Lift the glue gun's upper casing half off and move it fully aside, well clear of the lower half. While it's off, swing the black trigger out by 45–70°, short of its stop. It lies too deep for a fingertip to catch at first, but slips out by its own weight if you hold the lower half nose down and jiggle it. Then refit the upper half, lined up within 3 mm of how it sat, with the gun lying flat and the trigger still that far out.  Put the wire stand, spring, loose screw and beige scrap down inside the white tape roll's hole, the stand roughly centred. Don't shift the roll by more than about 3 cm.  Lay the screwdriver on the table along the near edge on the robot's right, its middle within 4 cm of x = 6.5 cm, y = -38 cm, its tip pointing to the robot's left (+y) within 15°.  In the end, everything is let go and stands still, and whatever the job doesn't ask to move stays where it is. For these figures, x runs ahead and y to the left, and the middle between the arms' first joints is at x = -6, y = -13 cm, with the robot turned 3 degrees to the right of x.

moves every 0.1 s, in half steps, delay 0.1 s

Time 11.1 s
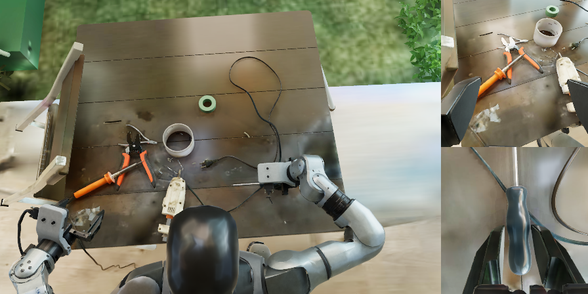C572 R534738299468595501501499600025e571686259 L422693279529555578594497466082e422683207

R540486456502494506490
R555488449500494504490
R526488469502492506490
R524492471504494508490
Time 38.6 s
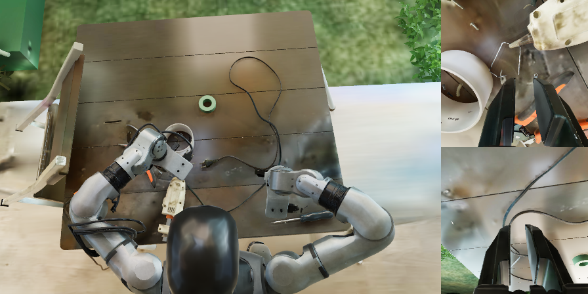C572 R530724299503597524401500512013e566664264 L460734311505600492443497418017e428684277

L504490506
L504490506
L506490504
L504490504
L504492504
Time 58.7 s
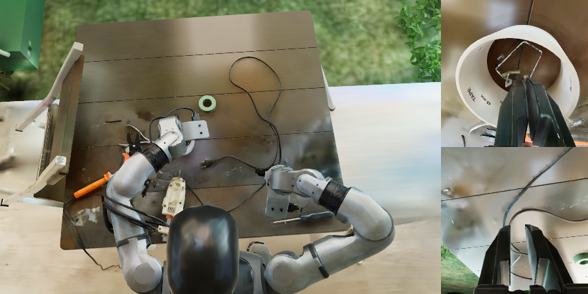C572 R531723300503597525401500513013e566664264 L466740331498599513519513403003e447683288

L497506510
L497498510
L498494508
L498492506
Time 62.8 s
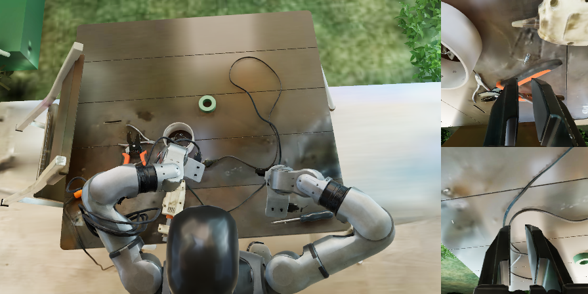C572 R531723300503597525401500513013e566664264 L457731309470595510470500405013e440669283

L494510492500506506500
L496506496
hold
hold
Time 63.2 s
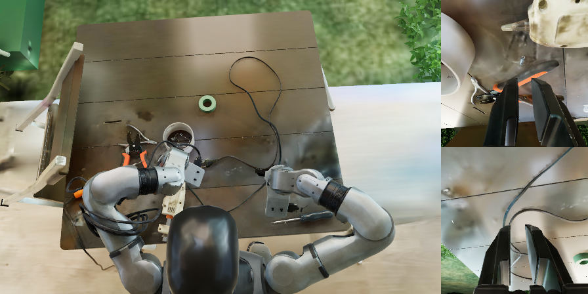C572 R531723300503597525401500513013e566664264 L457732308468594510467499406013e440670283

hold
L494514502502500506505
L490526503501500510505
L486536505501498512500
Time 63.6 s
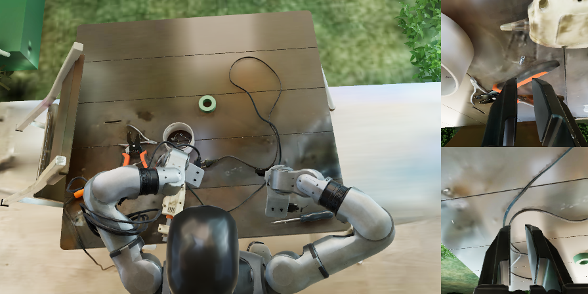C572 R531723300503597525401500513013e566664264 L457734308466593511466498406015e440670283

L485534509503496510500
L485530509504498508500
L490518507504498504500
L490514507
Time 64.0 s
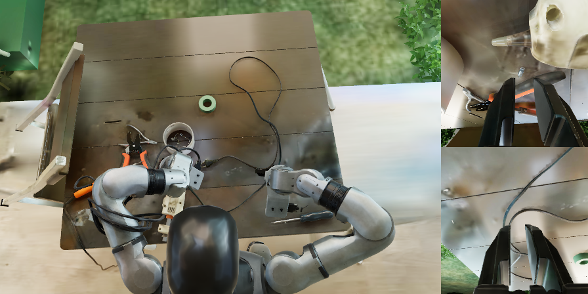C572 R531723300503597525401500513013e566664264 L455740308461591511467497406017e443675285

L492512506
L492514506
L492514506
L494510504
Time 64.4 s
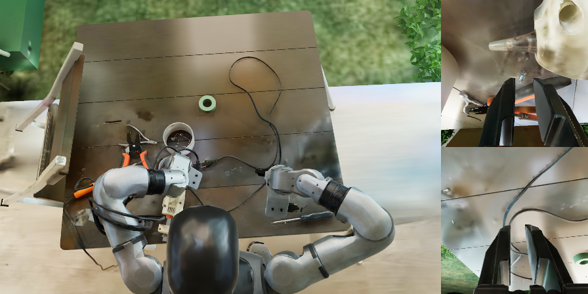C572 R531723300503597525401500513013e566664264 L453743309460591511467497406017e442677286

L494510504
L494510504
L494506504
L496504502
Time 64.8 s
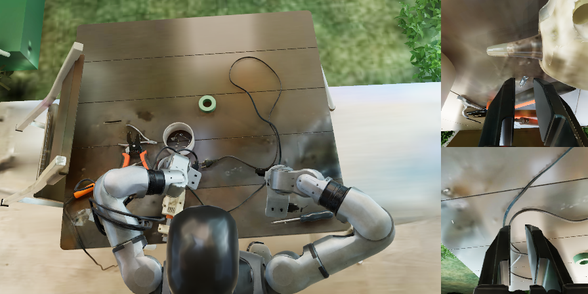C572 R531723300503597525401500513013e566664264 L453744310460591512467498406017e442678286

L496504500
L496504498
L496504498
L496504498
L496504498
L496504498
L496504498
L496504498
L496504498
L496504498
L496504498
L496504498500498502483
L496504498500498502483
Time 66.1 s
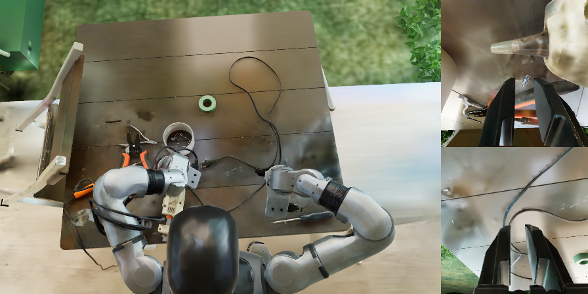C572 R531723300503597525401500513013e566664264 L452744310460591513468499405012e442678286

L500504496498500502494
L500504494
L500504494
L500504494
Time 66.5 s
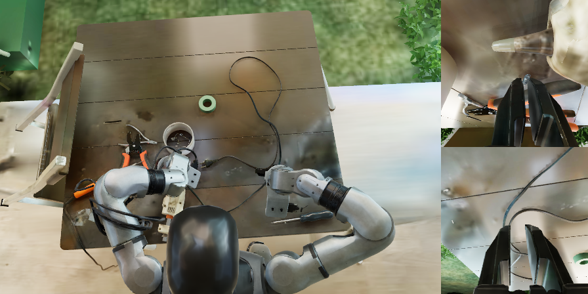C572 R531723300503597525401500513013e566664264 L452744310459590513468499405005e442678286

L502484498498502498496
L506464502498504496496
L517434515499510490496
L527418525501514486496
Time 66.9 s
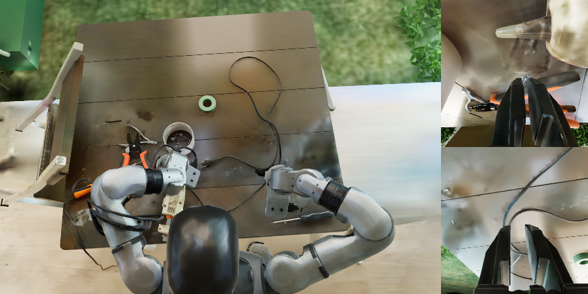C572 R531723300503597525401500513013e566664264 L452741311461591514466500406005e441675285

L542420542501518480496
L555430555501520478496
L560458567501520476496
L560478573503520476496
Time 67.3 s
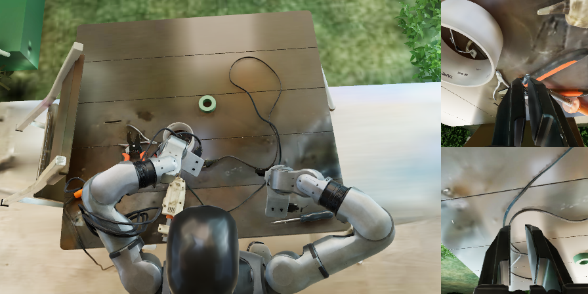C572 R531723300503597525401500513013e566664264 L459729318472595517457503410005e440668283

L545492558505516482496
L533510550505514484496
L526524543505512484496
L522528537505512484496
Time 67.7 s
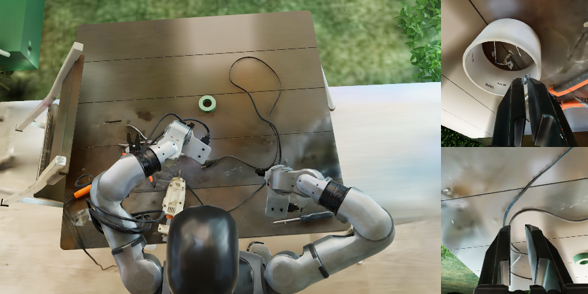C572 R531723300503597525401500513013e566664264 L466731327484597519450508414005e443672285

L514522531507508488496
L509518523505506490496
L507518516504506492496
L505512514504504494496
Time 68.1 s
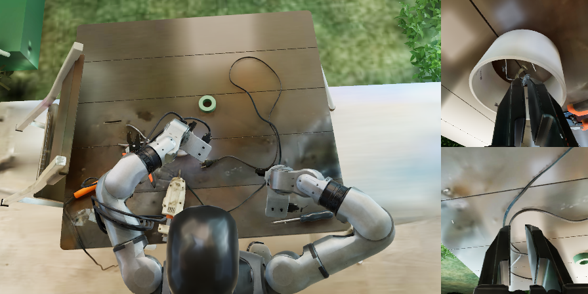C572 R531723300503597525401500513013e566664264 L467737331490597520446512417005e444676286

L507508512504504496496
L505504510
L504504508e498514500
L504506508
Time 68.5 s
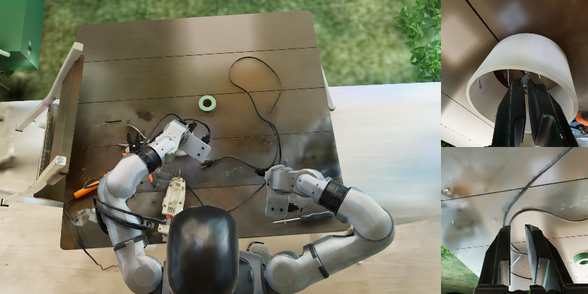C572 R531723300503597525401500513013e566664264 L467740332492597521444513418005e444679286

L505504510502500496496
L503498512
L506496508
L506492508
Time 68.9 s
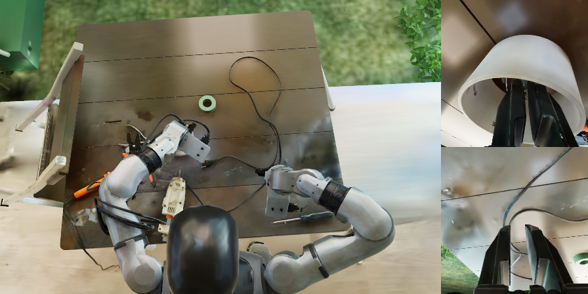C572 R531723300503597525401500513013e566664264 L467742332493598521445513418005e444681287

L506492506
L506492504
L506492504
L506492504
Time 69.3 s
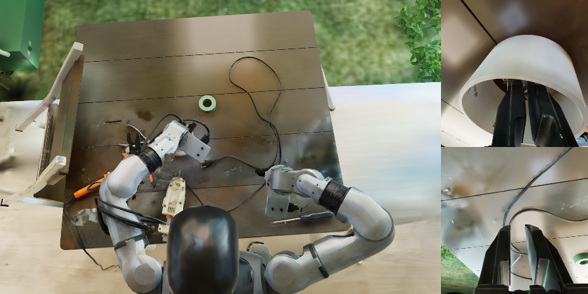C572 R531723300503597525401500513013e566664264 L467743333493598521444514418005e444682287

L506492504
L506492504
L506490504
L506492504
L504492504
L504492504
L504492504
L502492504
L502492504
L504492504
L504492504
L502492504
L504492504
L504492504502500498514
L504492504502500498508
L504492504502500498505
L502492504
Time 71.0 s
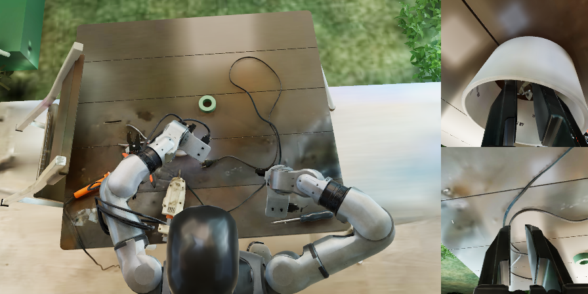C572 R531723300503597525401500513013e566664264 L467742333494598521444514418014e444682287

L502492502
L502494502
L504494502
L504478500
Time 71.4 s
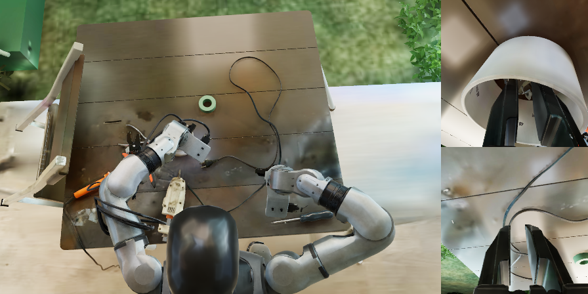C572 R531723300503597525401500513013e566664264 L467742333494598521444514418013e444681286

L504462496
L507442488498508500500
L507434482496514500500
L509432478492526500500
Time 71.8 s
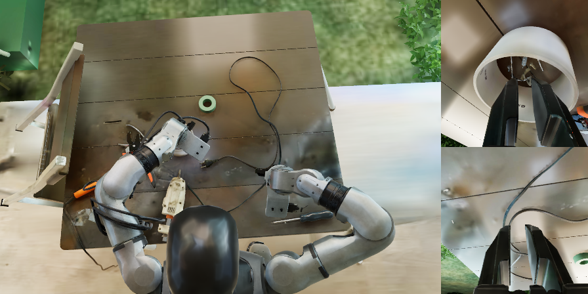C572 R531723300503597525401500513013e566664264 L467736332493597522443515419013e442678286

L511434477488534501500
L510444468486542501500
L506452462486542501500
L501468448486542501500
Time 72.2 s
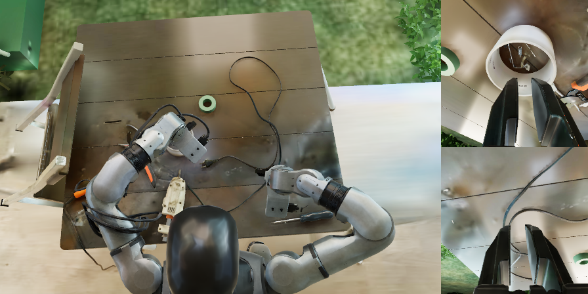C572 R531723300503597525401500513013e566664264 L467725328496598518428509431013e440672283

L503480436486546501500
L502490428486546501500
L502494424486546501500
L500496424486546501500
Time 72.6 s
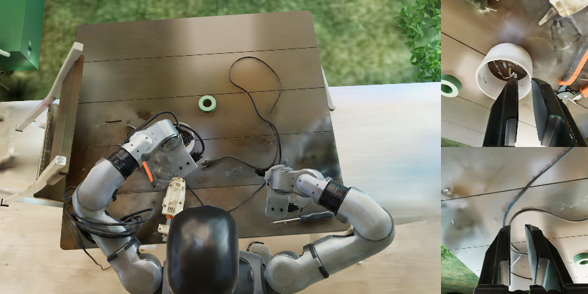C572 R531723300503597525401500513013e566664264 L466722318498599511413503451013e434669280

L500496424486546501500
L498498426488546501500
L498500424488546503500
L498504426488546503500
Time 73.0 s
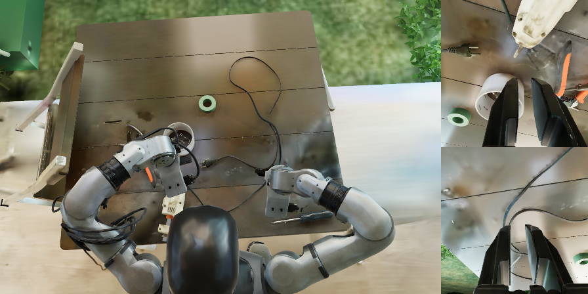C572 R531723300503597525401500513013e566664264 L465722306499600503403500474013e430669276

L498508430488544503500
L499508452490530501500
L498510460492526502500
L496512464492522502500
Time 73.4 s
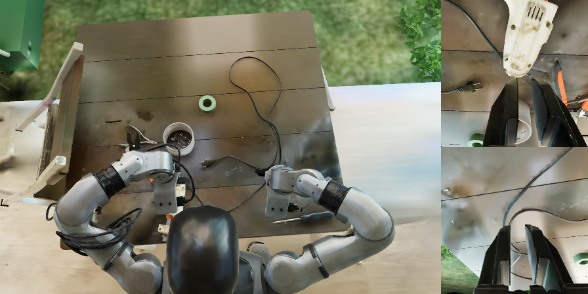C572 R531723300503597525401500513013e566664264 L464723296498600498400498496013e427668273

L496514462492522502500
L498512468492518502500e500492496
L499508478494512502500e504488498
L497508482494510502500
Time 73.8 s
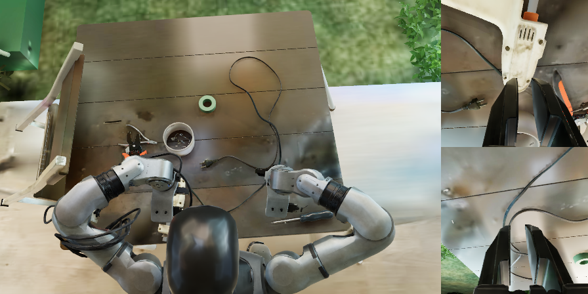C572 R531723300503597525401500513013e566664264 L464724291496600495400497508013e426668272

L497510480494510502500
L499508478494510502500
L499508478494510502500
L499508478494510500500
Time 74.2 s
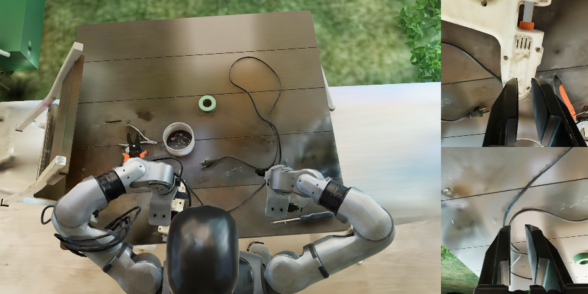C572 R531723300503597525401500513013e566664264 L463725288495600494401496513013e426668272

L499508484496506500500
L499506490
L500504494
L500502494
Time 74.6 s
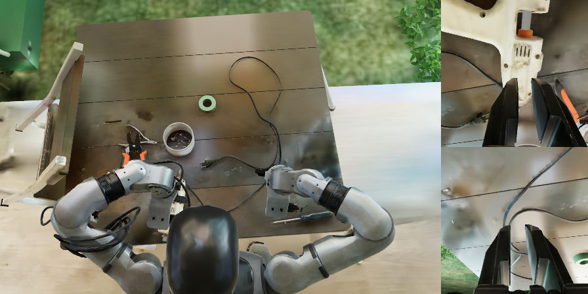C572 R531723300503597525401500513013e566664264 L463726287495600493402496517013e426668272

L500502494
L500502494
L500502496
L500502496
L500502496
L500502496
L500502496
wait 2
L500508496498502500540
L502514496498502502540
L502522494498504502540
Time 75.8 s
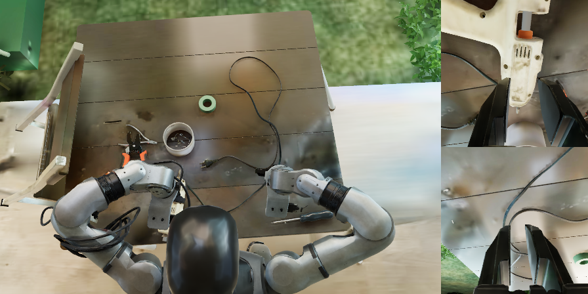C572 R531723300503597525401500513013e566664264 L463727287495600492401496517036e426668272

L504524494498504502530
L502526496498502500518
L502526498500502500507
L502528498
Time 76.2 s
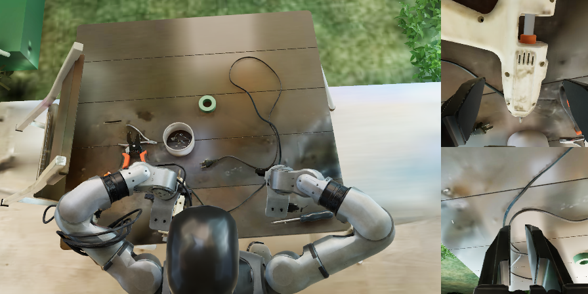C572 R531723300503597525401500513013e566664264 L464731286494599491402495518075e427670274

L502526500
L500518500
L500514500
L500516498
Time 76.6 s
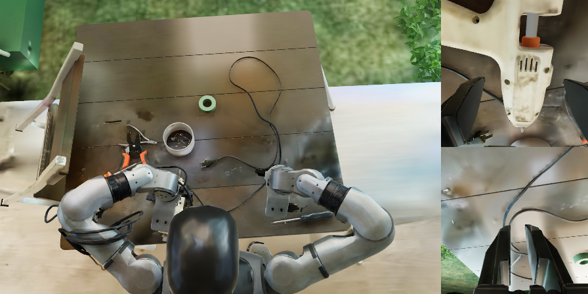C572 R531723300503597525401500513013e566664264 L464735286494599492402495519075e427672275

L500518498
L500518500
L500516500
L500510500
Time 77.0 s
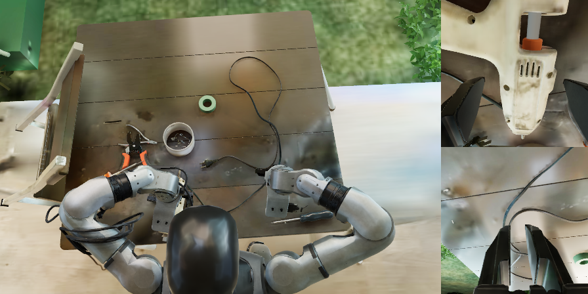C572 R531723300503597525401500513013e566664264 L464738286494599492402495519075e427673275

L500506500
hold
hold
hold
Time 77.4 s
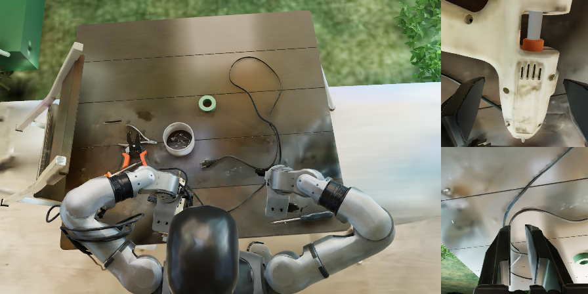C572 R531723300503597525401500513013e566664264 L464738286494599492402495519075e428673276

hold
R500500500500500500540 L500500498498500500460
R500500500500500500540 L500500498498500500460
R500500500502500500540 L500500500498500500460
R500500500500500500530 L500500500500500500460
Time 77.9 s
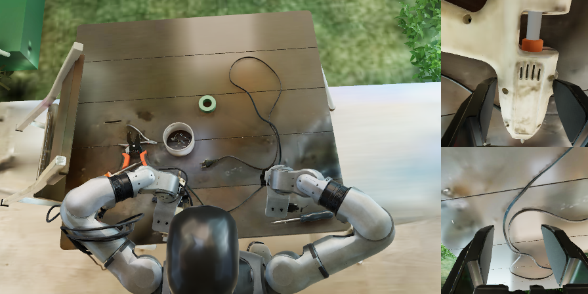C572 R531723300503597525401500513051e566664264 L464739286493599492402495519052e428673276

R500500500500500500518 L500500500500500500460
R500502500500500498507 L500500500500500500460
hold
hold
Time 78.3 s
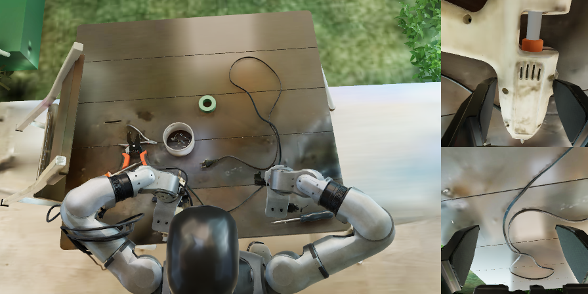C572 R530723300503597525401500513075e566664264 L464739286493599492402495520052e428673276

hold
L500490500
L500482500
R474502495498500500500 L496466500
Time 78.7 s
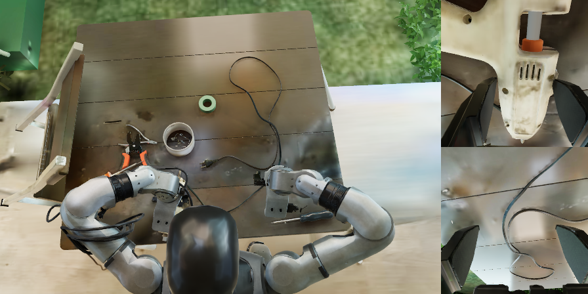C572 R530723300503597525401500513075e565664265 L464738286493599492402495520052e428673275

R447506489494502502500 L494456502498504500490
R425506484492502504500 L482456505500510500490
R419504484492506504500 L472462508498514498490
R421500486494506504500 L463470510500516498490
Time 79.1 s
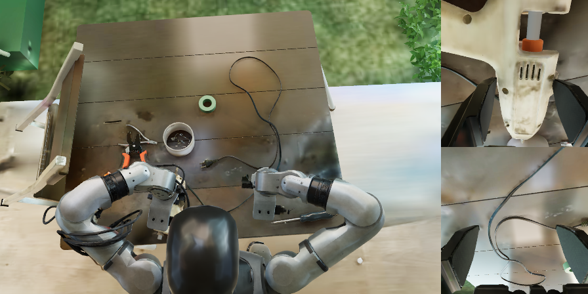C572 R521725298504598521401501511075e561664271 L461732287492599492403494523052e426670273

R421502486492506504500 L457476516498520498490
R423500486492506504500 L447482519500524500490
R419500488492506504500 L439484525502526500490
R446498495496508504500 L457490516502520500490
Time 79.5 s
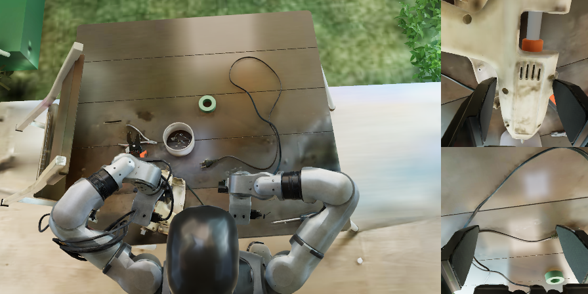C572 R507727294503599516401501511075e550665281 L453728289491599492406495533052e424670271

R446498495496508504500 L455490516500520500490
R438498495496506502500 L449490519500522498490
R417500488494504502500 L435490525502526500490
R444496497498506504500 L453490520502520500490
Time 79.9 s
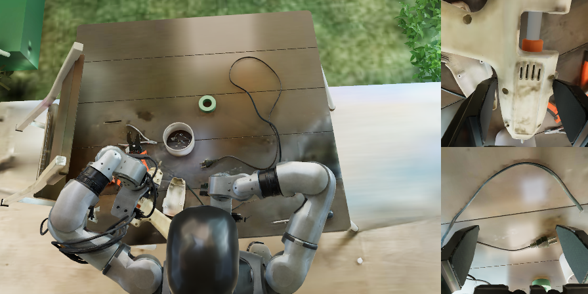C572 R496728292503599512401502512075e540667286 L445728291492599492411496545052e423671270

R446496497496508504500 L451490519504520504490
R436496495496506504500 L445492517500520502490
R417500488492504504500 L425496520500524508490
R444496497496506504500 L441496515502516508490
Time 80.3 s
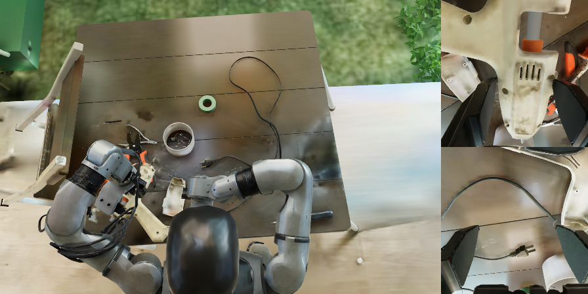C572 R485729289503600508401502513075e529669288 L438726294494600494417499556052e424667268

R446494499496506504500 L453494518504514508490
R444494497496504504500e450492491 L469492516502512502490
R434496492496502504500e443494489 L463494518504514504490e503478488
R448496497496504504500 L467496512502510504490e507472488
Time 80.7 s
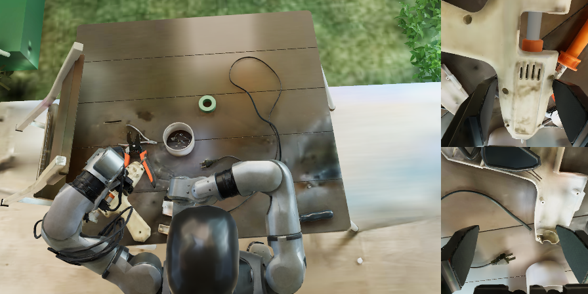C572 R475730287502600505401502515075e520670288 L430725297491599495422496562052e423666266

R466498500496504502500 L478502505500506502490
R472494500 L484506497
R472492498 L492502502
R472494498498502504500 L494496504
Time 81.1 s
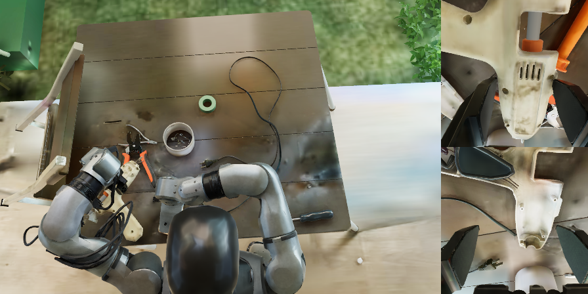C572 R469731287502600503401502516075e513671287 L427725297491599495424497565052e423663265

R476492501 L496496506e510482501
R478492499e482486491 L496496506e512480501
R480494497e483486489
R482496499498502502500 L496504496
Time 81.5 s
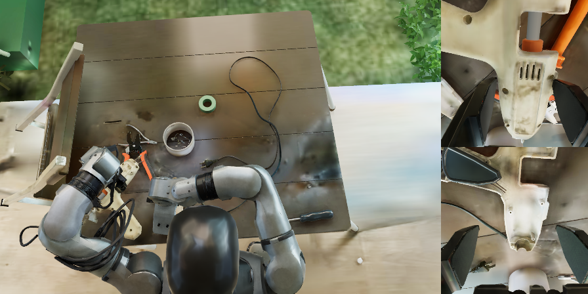C572 R465730286502600502401501516075e510671285 L427725298490599496425495566052e424661265

R484498499
R488496501 L500496504
R494494502 L500496504
R496494502 L500496504
